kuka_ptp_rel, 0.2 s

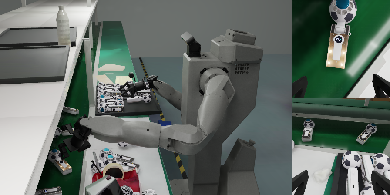R joints 11 -25 -9 142 -38 -54 -11, 489 -263 157, 95 16 -27, 16 -99 0, 89. L joints 61 60 -56 -77 28 45 57, 730 395 95, 39 -40 -83, -74 -67 -3, 89. Torso joints -520. Base. Camera 492 1783 867, -7 -94 -34, -100 8 0

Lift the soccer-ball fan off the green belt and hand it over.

L: PTP_REL {A1 5.94, A2 -2.68, A3 -6.24, A4 6.70, A5 -5.18, A6 -2.53, A7 7.36}
